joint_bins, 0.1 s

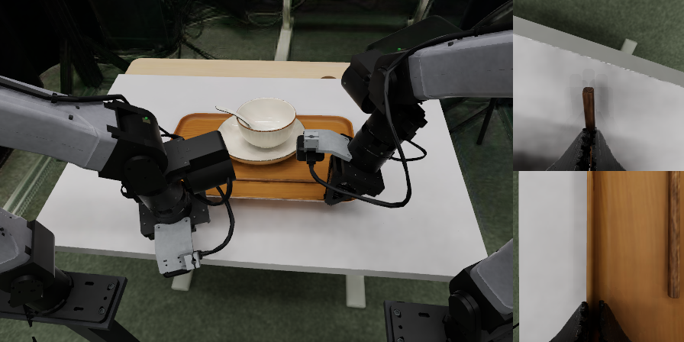R joints 29 87 51 -51 -26 -60, 184 -123 63, -18 41 -89, 98 2 -19, 9. L joints -63 84 42 -45 -11 97, 130 122 26, 19 4 -98, -32 95 -2, 5. Camera -167 -67 560, 62 12 -78, 11 -99 -6

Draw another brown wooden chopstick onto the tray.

128 129 129 124 128 127 0 127 130 131 125 128 114 0
